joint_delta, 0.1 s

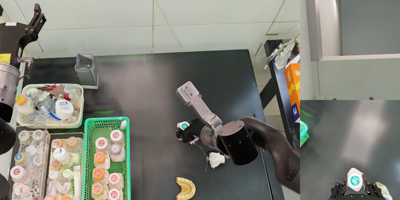R joints 35 44 -66 -104 72 43 -27, 432 -82 67, 47 33 -82, 58 -81 0, 31. L joints -6 21 -6 -125 -27 40 10, 539 287 431, 100 0 2, 0 -100 0, 71. Camera 111 23 897, 44 0 -90, 0 -100 0

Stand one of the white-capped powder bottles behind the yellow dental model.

R500499500501500500500515
